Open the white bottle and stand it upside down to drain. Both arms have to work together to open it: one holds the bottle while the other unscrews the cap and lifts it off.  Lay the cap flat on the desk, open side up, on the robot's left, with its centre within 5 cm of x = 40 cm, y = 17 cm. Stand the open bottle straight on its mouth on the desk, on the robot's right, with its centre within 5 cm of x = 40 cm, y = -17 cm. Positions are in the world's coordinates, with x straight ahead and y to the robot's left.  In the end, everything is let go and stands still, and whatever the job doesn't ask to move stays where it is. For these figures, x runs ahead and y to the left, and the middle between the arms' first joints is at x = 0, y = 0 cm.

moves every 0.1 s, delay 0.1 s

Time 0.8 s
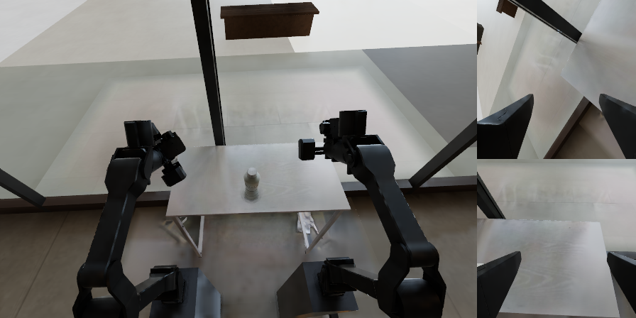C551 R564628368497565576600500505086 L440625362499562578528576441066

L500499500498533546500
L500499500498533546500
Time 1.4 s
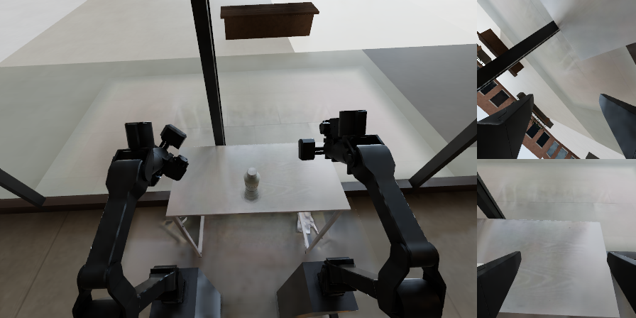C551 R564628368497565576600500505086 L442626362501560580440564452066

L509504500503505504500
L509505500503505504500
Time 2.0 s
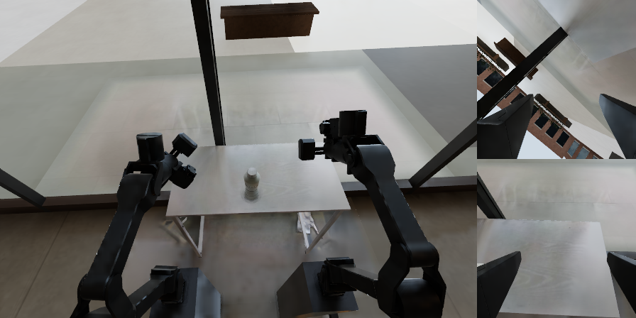C551 R564628368497565576600500505086 L448630361506554584430562465066

L508504500503505503500
L510505500504505504500
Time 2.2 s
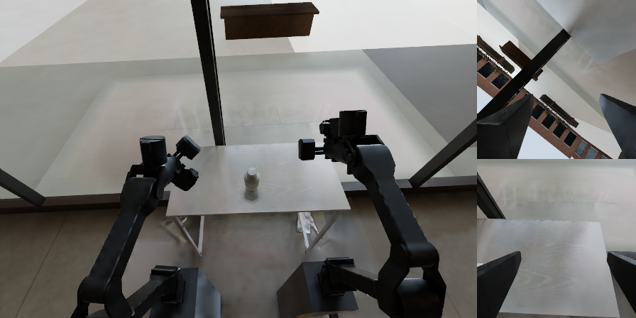C551 R564628368497565576600500505086 L450631361508553585427561469066

L513507500504506505500
L513507499505507505500
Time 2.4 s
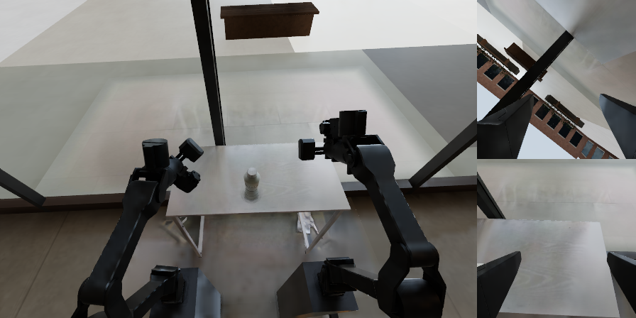C551 R564628368497565576600500505086 L453632361511550586423559475066

L508504499503504503500
L509504500503504503500
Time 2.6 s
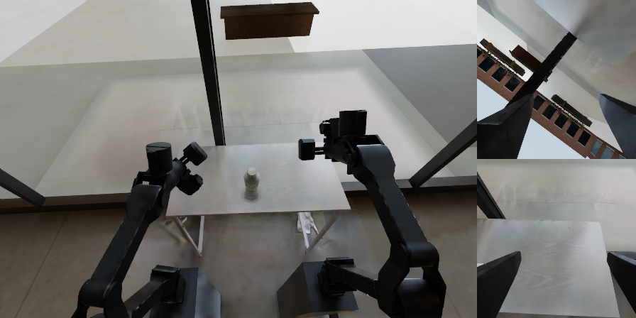C551 R564628368497565576600500505086 L455634361513548587421558480066

L511505500504505504500
L513507499505507505500
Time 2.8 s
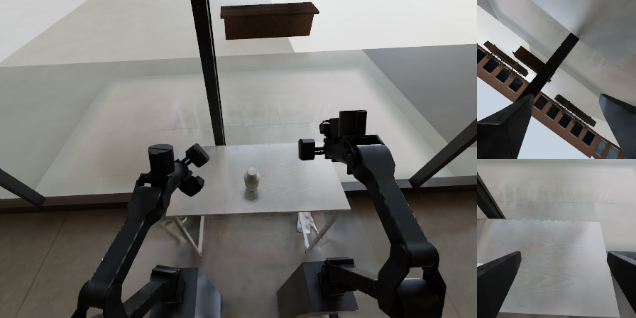C551 R564628368497565576600500505086 L457635361515547587419557484066

L513507499506507505500
L508504500504504503500
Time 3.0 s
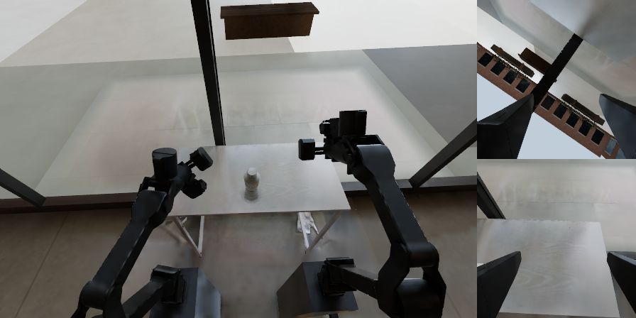C551 R564628368497565576600500505086 L459636361517545588417555488066

L509504500504504503500
L511505499505505504500
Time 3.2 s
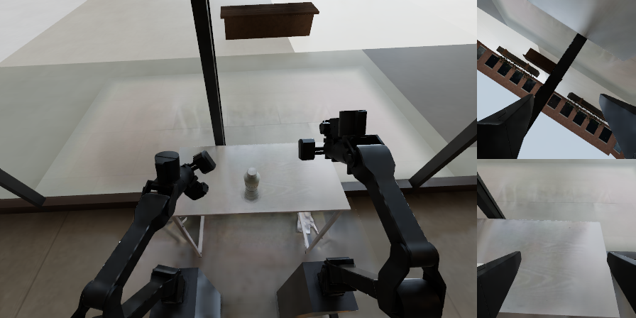C551 R564628368497565576600500505086 L461637361519542589416553492066

L513507499505506504500
L513506499505506504500
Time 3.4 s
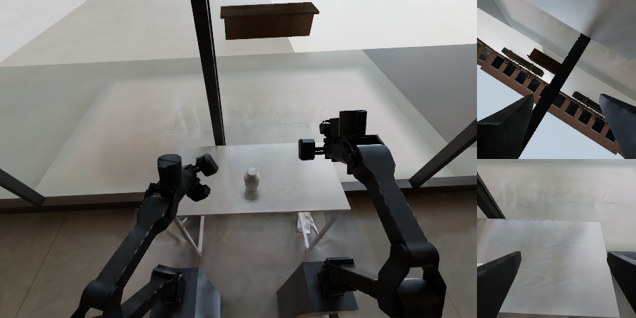C551 R564628368497565576600500505086 L464639360522539589414550499066

L509505500504504503500
L509505500504504503500
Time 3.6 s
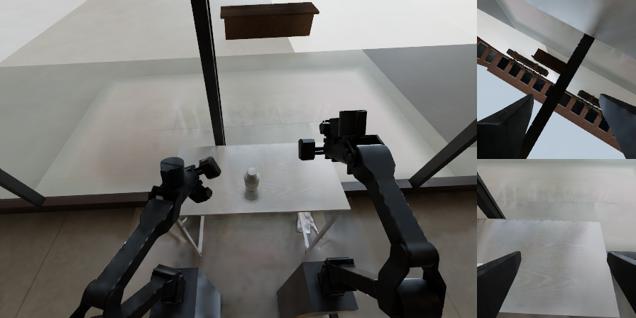C551 R564628368497565576600500505086 L466640360524537590413549504066

L511505500505505504500
L513506499506506505500
